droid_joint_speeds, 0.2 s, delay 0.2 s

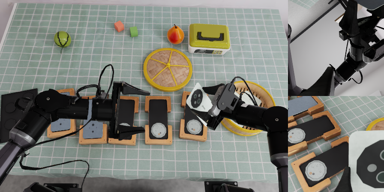R joints -9 65 -50 54 65 -86, 272 -186 240, 48 65 -59, 85 -52 13, 73. L joints -22 74 -59 -78 63 -47, 206 -3 328, 3 -97 -23, 79 -12 61, 94. Camera 9 -4 872, 40 -1 -91, -1 -100 1

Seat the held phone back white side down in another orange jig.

[0.40, -0.14, -0.02, 0.15, -0.13, -0.21, 0.38, 0.00, 0.00, 0.00, 0.00, 0.00, -0.01, 0.06]
